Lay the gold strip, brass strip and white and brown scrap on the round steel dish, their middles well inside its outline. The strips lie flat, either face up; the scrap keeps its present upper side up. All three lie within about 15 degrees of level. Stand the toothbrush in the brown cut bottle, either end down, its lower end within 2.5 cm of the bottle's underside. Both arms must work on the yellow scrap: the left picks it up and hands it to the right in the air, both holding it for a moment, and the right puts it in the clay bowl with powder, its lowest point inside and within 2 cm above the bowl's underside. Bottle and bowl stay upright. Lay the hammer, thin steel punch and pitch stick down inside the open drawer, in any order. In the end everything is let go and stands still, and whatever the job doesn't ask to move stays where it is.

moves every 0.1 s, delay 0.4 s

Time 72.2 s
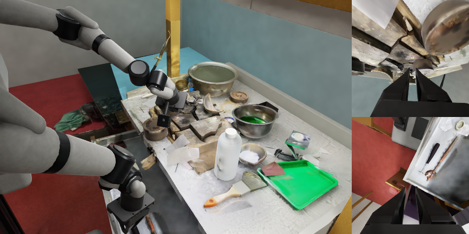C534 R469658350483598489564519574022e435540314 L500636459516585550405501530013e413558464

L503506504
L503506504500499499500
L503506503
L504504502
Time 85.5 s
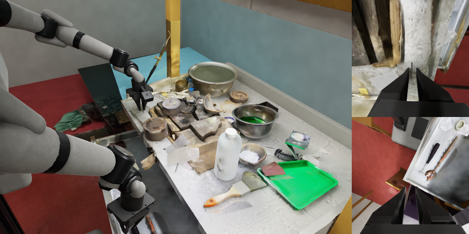C534 R469658350483598489564519574022e435540314 L462659494504600492411500453017e381566492

L500502502
L500502502
L500502502
L500502502
L500502502
L500502502
L499502502
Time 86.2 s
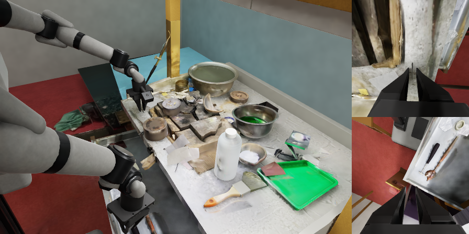C534 R469658350483598489564519574022e435540314 L462659494504600492411500454017e381567491

L499502502
L499502502
L499502502
L499502502500500500495
L499502502500500501495
L499502501500499501492
L498501501500499501494
L498501500500500501495
L498501499
hold
L498501500
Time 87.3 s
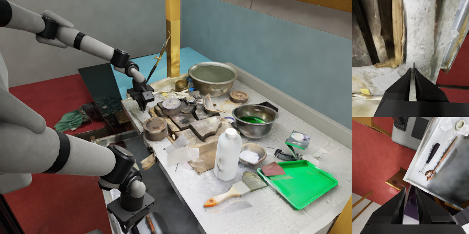C534 R469658350483598489564519574022e435540314 L463659495505600493411501454006e381567491

L498501499
hold
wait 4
L499497500
L499494500
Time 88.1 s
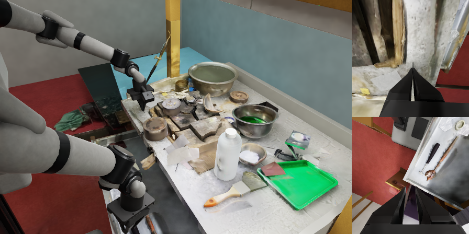C534 R469658350483598489564519574022e435540314 L463659495505600493411501454002e381567491

L499488499
L500482499500502499500
L493475494500508498500
L486470490500514497500
L478477487500515497500
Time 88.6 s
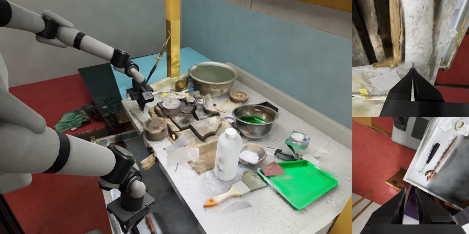C534 R469658350483598489564519574022e435540314 L461659495503600493411499454002e380565492

L474485488500514498500
L481490491500512498500
L483493491501513496500
L481493489501514495500
